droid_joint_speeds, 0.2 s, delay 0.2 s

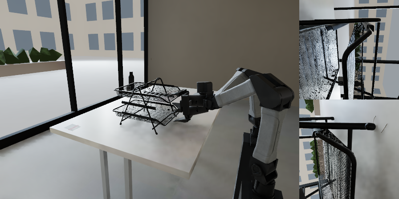R joints 30 103 54 22 27 102, 461 -29 46, 92 1 -40, -40 -2 -92, 46. L joints -33 90 57 25 -32 -93, 448 25 178, 99 -1 -13, 13 -2 99, 51. Camera 125 934 455, 44 -85 -28, -89 -46 0

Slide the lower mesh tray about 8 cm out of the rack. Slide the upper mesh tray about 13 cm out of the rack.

[0.00, -0.01, 0.00, 0.00, 0.00, 0.00, 0.41, 0.00, 0.00, 0.00, 0.00, 0.01, 0.00, 0.33]
